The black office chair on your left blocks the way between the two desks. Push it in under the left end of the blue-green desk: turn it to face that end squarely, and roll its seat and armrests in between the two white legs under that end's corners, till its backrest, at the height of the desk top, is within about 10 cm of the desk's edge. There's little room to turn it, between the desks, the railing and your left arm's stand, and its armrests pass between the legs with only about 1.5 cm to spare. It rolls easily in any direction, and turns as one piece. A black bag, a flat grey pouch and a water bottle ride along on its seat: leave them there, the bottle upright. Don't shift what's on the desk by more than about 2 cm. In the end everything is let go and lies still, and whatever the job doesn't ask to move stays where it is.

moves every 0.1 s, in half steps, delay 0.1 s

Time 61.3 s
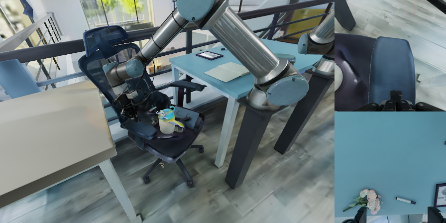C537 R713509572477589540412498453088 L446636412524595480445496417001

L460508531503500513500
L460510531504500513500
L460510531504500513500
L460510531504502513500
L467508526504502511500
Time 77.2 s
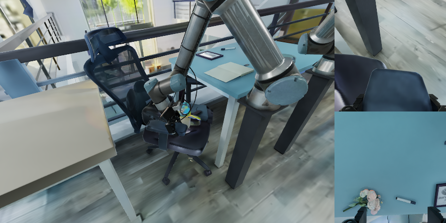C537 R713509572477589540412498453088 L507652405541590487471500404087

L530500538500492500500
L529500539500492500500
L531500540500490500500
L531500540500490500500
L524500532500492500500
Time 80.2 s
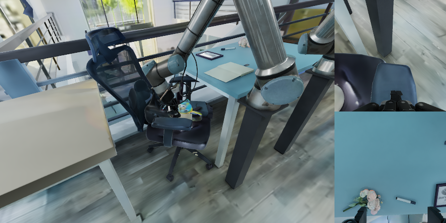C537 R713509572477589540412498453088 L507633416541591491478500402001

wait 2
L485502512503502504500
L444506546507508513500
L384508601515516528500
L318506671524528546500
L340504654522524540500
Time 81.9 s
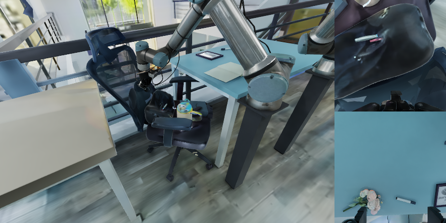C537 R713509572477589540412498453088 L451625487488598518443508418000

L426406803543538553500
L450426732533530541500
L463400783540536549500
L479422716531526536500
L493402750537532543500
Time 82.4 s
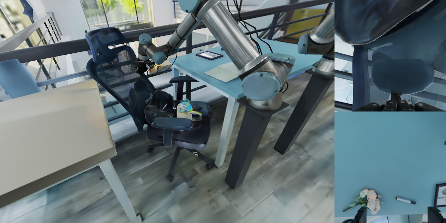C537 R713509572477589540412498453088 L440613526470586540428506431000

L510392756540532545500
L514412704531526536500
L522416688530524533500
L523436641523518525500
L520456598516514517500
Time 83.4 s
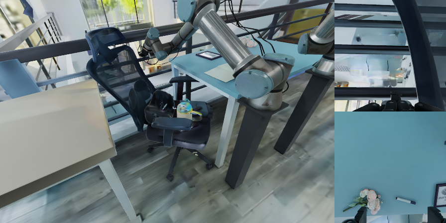C537 R713509572477589540412498453088 L442594569459564565415500447000

L503504504
L504504502
hold
hold
hold
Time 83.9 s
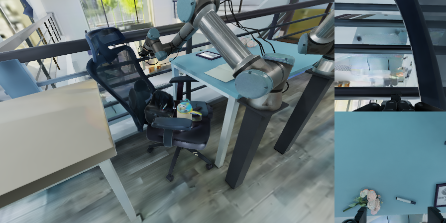C537 R713509572477589540412498453088 L442594570460564565415500448000

hold
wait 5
L488504505
L481512511
L472518515
L467526517
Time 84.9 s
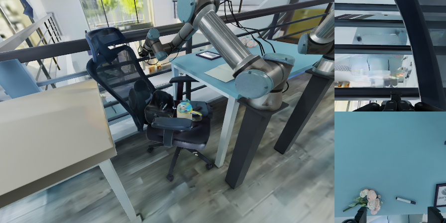C537 R713509572477589540412498453088 L442595570460564565415500448000

L466528519
L464530518
L470526514
L468524511
L465522507
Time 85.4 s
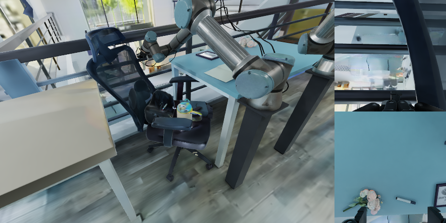C537 R713509572477589540412498453088 L437598573460564565415500448000

L463522506
L466518501
L469512495
L466508487500496500500
L464506482
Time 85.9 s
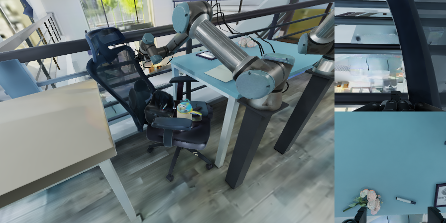C537 R713509572477589540412498453088 L432601573460564565415500447000

L469504482500494500500
L464504478500492500500
L462504474500490500500
L460504473500490500500
L458502472500490500500
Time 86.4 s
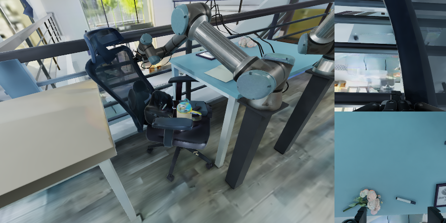C537 R713509572477589540412498453088 L427601571458564564417500445000

L457502470498490499500
L462502474498492499500
L462502472500490500500
L461502471500490500500
L460504469500490500500
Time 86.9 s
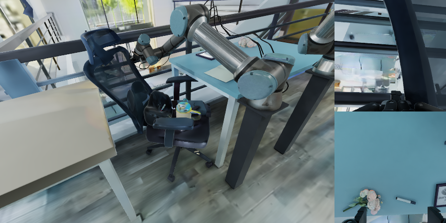C537 R713509572477589540412498453088 L422601567455564562419500441000

L458504468500490500500
L457504465500490500500
L457504465500490500500
L457504465500490500500
L465502471500492500500
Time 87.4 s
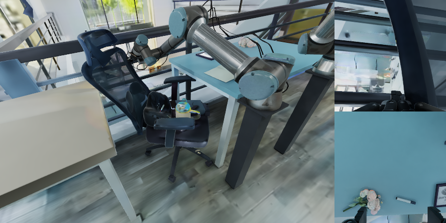C537 R713509572477589540412498453088 L416601562452564560422500437000

L465502471500490500500
L466502470500490500500
L462502468500490500500
L462502465500490500500
L461504462500490500500
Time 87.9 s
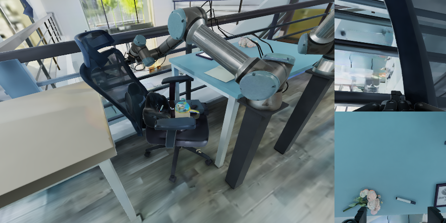C537 R713509572477589540412498453088 L411601558449564557425500434000

L461504462500490500500
L461504462498490499500
L467504468498492499500
L467504468498490499500
L467502468500490500500
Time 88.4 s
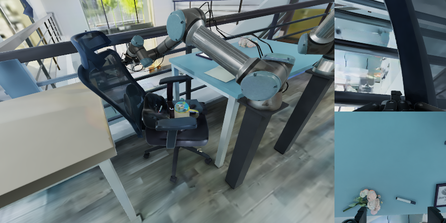C537 R713509572477589540412498453088 L406601553447564555429500430000

L466502465500490500500
L463502461500490500500
L463502461500490500500
L463504459500490500500
L463504459500490500500
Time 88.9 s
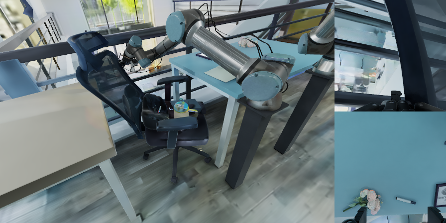C537 R713509572477589540412498453088 L401601548444564552432500427000

L468504466500492500500
L471504465500490500500
L471504465500490500500
L470502462500490500500
L467502459500490500500
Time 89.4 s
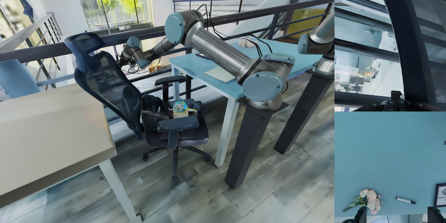C537 R713509572477589540412498453088 L396601544442564550436500424000

L465502458500490500500
L465504458500490500500
L470504462500490500500
L470504462500490500500
L471504461498490499500
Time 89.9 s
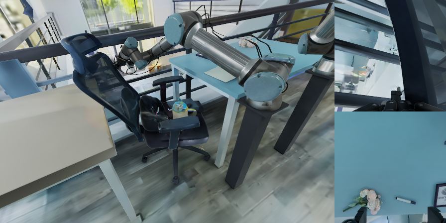C537 R713509572477589540412498453088 L392601538439564547439501420000

L471502461498490499500
L471502461498490499500
L471502459500492500500
L487498473500494500500
L501496485
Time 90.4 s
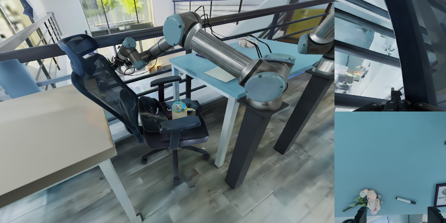C537 R713509572477589540412498453088 L388601533437565544443500418000

L516490495
L529482501
L536474505
L539472506
L542470505
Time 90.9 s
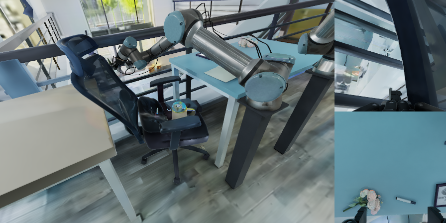C537 R713509572477589540412498453088 L390600531437565543444500417000

L542470505
L538474505
L537474503
L538474501
L538472499
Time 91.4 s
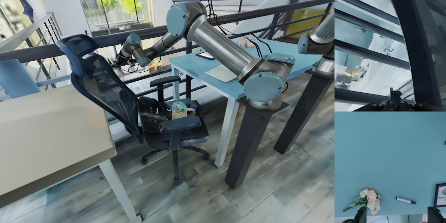C537 R713509572477589540412498453088 L396596532437565542445500417000

L540472500
L541472498
L543470499
L543470499
L531476500
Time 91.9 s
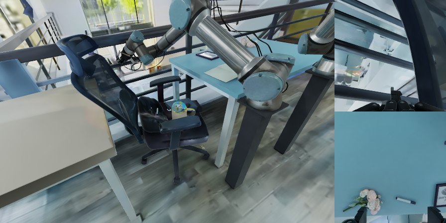C537 R713509572477589540412498453088 L402593531437565542445500417000

L522484500
L513490502
L506494501
L504496502
L502496501
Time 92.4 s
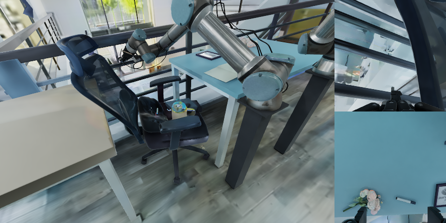C537 R713509572477589540412498453088 L405591531437565542445500417000

hold
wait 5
L499512479497496496500
L503544423496488487500
L513590336490476470500
L536640236487462451500
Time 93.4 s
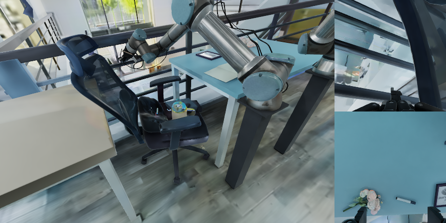C537 R713509572477589540412498453088 L406592529437566541446501416000

L535622265488466456500
L532592321490474466500
L564612270488466456500
L556586322490474466500
L606624231488458447500
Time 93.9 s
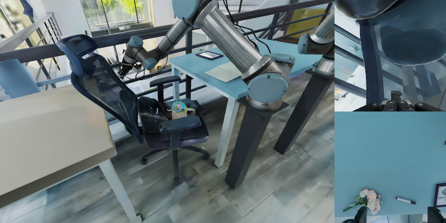C537 R713509572477589540412498453088 L411608496447580527461505408000

L591598284492466458500
L650624215488450443500
L625594278491460455500
L598570336494470468500
L646582294492460458500
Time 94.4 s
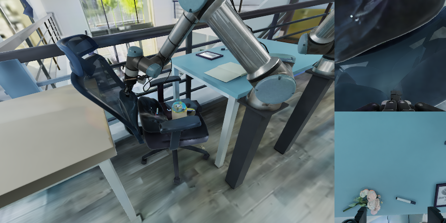C537 R713509572477589540412498453088 L426625460464592513482507402000

L617562342495470466500
L681578287492456453500
L646560334494466463500
L686564312491458455500
L645546363495470466500
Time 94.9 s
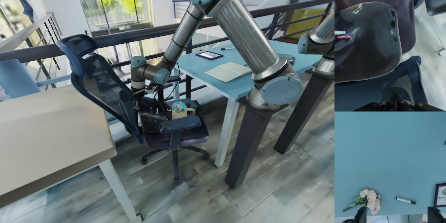C537 R713509572477589540412498453088 L447635433481598505502505400000

L659544361494468463500
L637534388495472470500
L601524419497480479500
L566514448498486486500
L537508471499492493500
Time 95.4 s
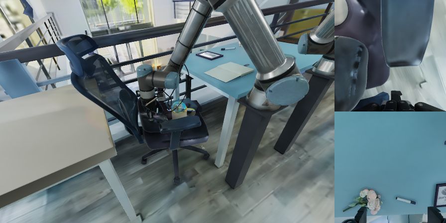C537 R713509572477589540412498453088 L468641414497600500517501402000

L519504485
L511502492
L506502496
L504500497
hold
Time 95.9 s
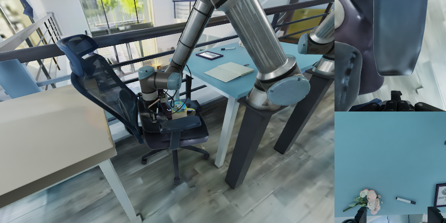C537 R713509572477589540412498453088 L472642411500600500520500402000

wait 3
L499512502
L501524503
L502536501
L504546502
L504550502
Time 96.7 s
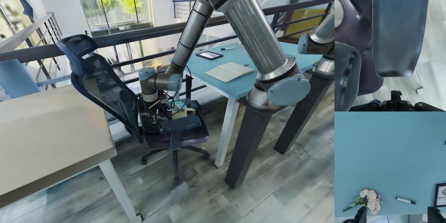C537 R713509572477589540412498453088 L472644411500600500520500402000

L504550502
L506550501
L508550502
L508550502
L510544503
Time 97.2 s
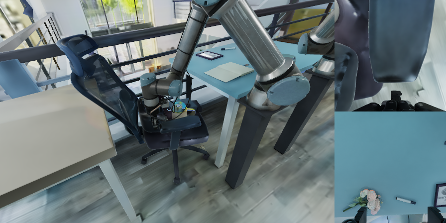C537 R713509572477589540412498453088 L472651411500600500520500402000

L516538504
L524532505
L526522506
L526516506
L532510507
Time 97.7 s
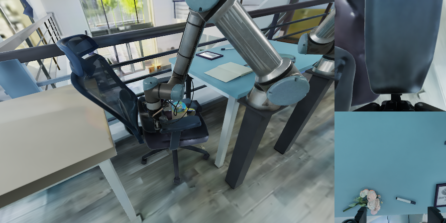C537 R713509572477589540412498453088 L475656412500600500520500402000

L538506508500496500500
L536504509
L540502509501494498500
L539500511500492500500
L543500513500492500500
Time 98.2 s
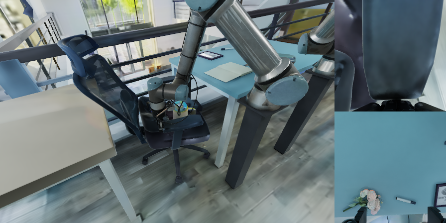C537 R713509572477589540412498453088 L480657413500600500522500402000

L546500514500490500500
L548500515500490500500
L548500515500490500500
L540500513500492500500
L540502513500492500500
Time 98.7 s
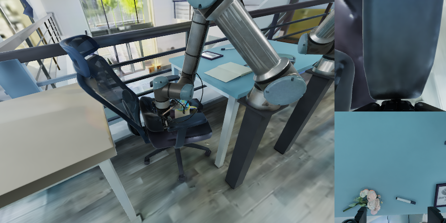C537 R713509572477589540412498453088 L486657415500600500527500404000

L541500516500492500500
L543500517500492500500
L546500516500492500500
L547500517500490500500
L547500517500490500500
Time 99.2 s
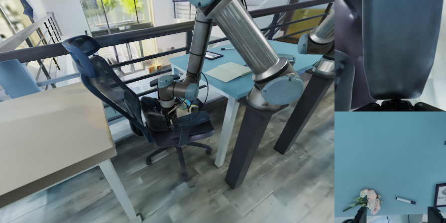C537 R713509572477589540412498453088 L493657417500600500531500405000

L546502519500490500500
L548502520500490500500
L537500516500492500500
L537500516501492498500
L537500516500492500500
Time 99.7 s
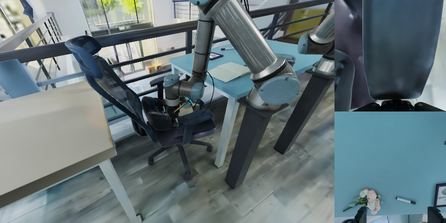C537 R713509572477589540412498453088 L499657419500600500536500407000

L540500518500492500500
L543500522500492500500
L545500522500492500500
L545500522500492500500
L546500521500490500500
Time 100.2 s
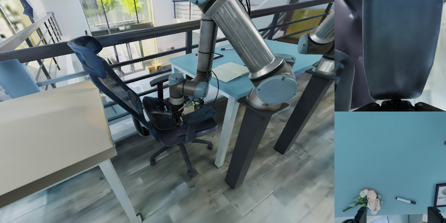C537 R713509572477589540412498453088 L505657422500600500540500408000

L540500518500492500500
L541500521500492500500
L541500521500492500500
L542500523500490500500
L538500522500492500500
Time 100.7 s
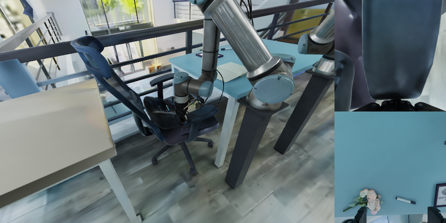C537 R713509572477589540412498453088 L512657425500600500544500410000

L537500521500492500500
L535502520500492500500
L520494510
L505486503
L495474497
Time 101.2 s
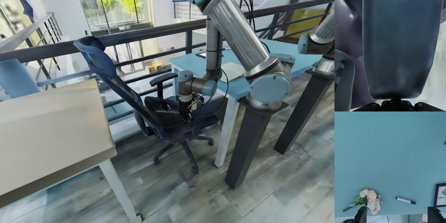C537 R713509572477589540412498453088 L516656428499600500548500412000

L491464496
L489458495
L489454495
L489454495
L489452495
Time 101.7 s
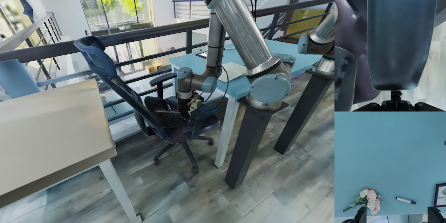C537 R713509572477589540412498453088 L515651427500600500549500413000

L492452494
L491452496
L493464496
L495474497
L496486498
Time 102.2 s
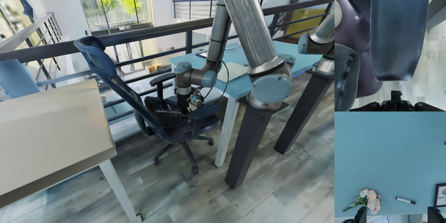C537 R713509572477589540412498453088 L514644426500600500549500413000

L498492499
hold
hold
hold
hold
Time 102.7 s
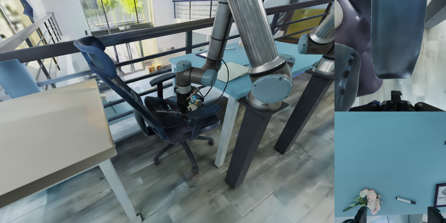C537 R713509572477589540412498453088 L514643426500600500549500413000

hold
L492498503
L474488507505500498500
L444472514511500496500
L406448518519498498500
L368416517526498497500
L332378505533498501500
L305334487538498504500
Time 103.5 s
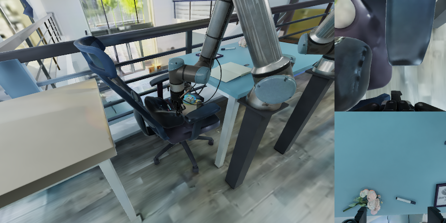C537 R713509572477589540412498453088 L504638428501600507549506413000

L343358484531498505500
L332320460534498508500
L327280435538498513500
L364316441530498511500
L360270414534498517500
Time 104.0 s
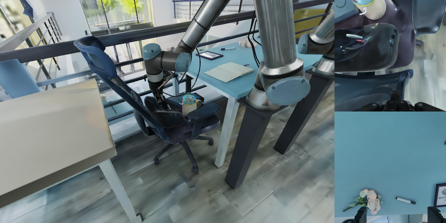C537 R713509572477589540412498453088 L477613425498597525550523416000

L401326430524498514500
L398278404527498518500
L404234380529498523500
L428278399524498519500
L439242380526498524500
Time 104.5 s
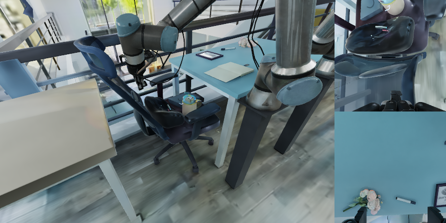C537 R713509572477589540412498453088 L460581412489591539548539422000

L463310410518498518500
L473282397518498522500
L486266390519498525500
L493312411514498521500
L505310411514498521500
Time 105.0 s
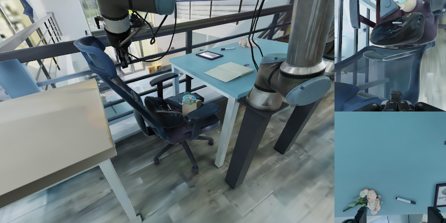C537 R713509572477589540412498453088 L453547396479585549543553427000

L510332422511498519500
L514362437510498516500
L511402456505498512500
L506440474504500506500
L504468487
